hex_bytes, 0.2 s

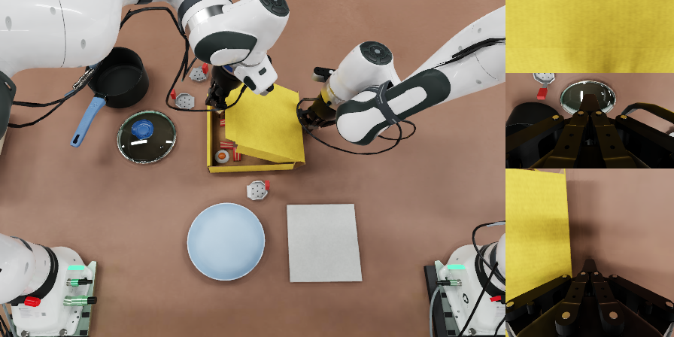R 145 1009 515, -29 96 -1, 96 29 3, 0. L -114 839 504, -41 91 -2, 4 0 -100, 0. Camera 1032, -1 93 36, 100 1 0

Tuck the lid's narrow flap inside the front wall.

8067DF80A800800800FFE80E8037C87FD8047F7FFF
